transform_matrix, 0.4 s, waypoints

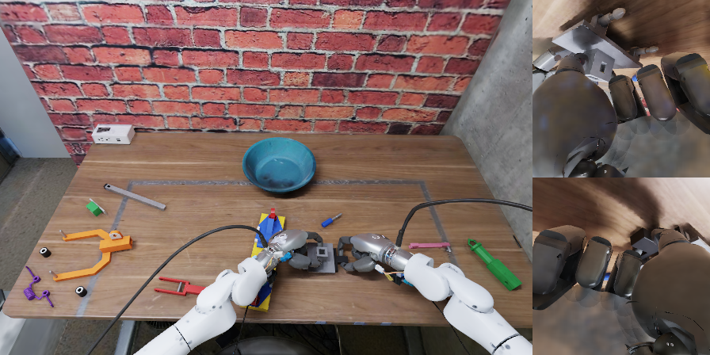R 495 -204 10, 0 51 -86, -100 0 0, 19, tips -17 -141 245, -16 -169 246, -3 -137 150, 18 -140 143, 34 -151 127. L 497 -136 39, 0 -71 -71, 100 -1 0, 28, tips -45 147 237, -45 184 237, -19 146 142, 0 150 131, 19 159 122. Camera 41 8 890, 66 1 -75, 2 -100 0
right matrix: -0.002 -1.000 0.004 0.495 -0.860 0.004 0.510 -0.204 -0.510 -0.002 -0.860 0.010; gripper: 0.019; thumb: -0.017 -0.141 0.245; index: -0.016 -0.169 0.246; middle: -0.003 -0.137 0.150; ring: 0.018 -0.140 0.143; little: 0.034 -0.151 0.127
left matrix: 0.009 1.000 -0.003 0.497 0.706 -0.009 -0.708 -0.136 -0.708 0.004 -0.706 0.039; gripper: 0.028; thumb: -0.045 0.147 0.237; index: -0.045 0.184 0.237; middle: -0.019 0.146 0.142; ring: 0.000 0.150 0.131; little: 0.019 0.159 0.122

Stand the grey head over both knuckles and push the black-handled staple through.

right matrix: -0.005 -1.000 0.004 0.496 -0.858 0.006 0.513 -0.206 -0.513 -0.001 -0.858 0.009; gripper: 0.000
left matrix: 0.007 1.000 -0.004 0.498 0.707 -0.008 -0.707 -0.138 -0.707 0.002 -0.707 0.040; gripper: 0.000
